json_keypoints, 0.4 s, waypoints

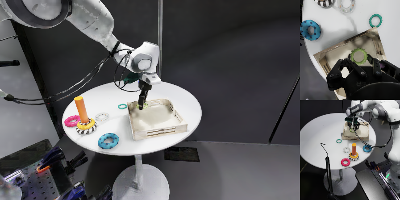R 657 81 82, -11 12 -99, 81 58 -2, 67. Camera 183 -488 530, 60 64 -49, 72 -69 -1
{"arm": {"points": [670.2, 66.5, 200.8, 621.3, 56.0, 83.4, 692.0, 106.6, 81.6]}}

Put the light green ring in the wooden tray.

{"arm": {"points": [726.4, 6.2, 147.8, 693.0, 15.2, 30.5, 733.3, 39.9, 30.5]}}
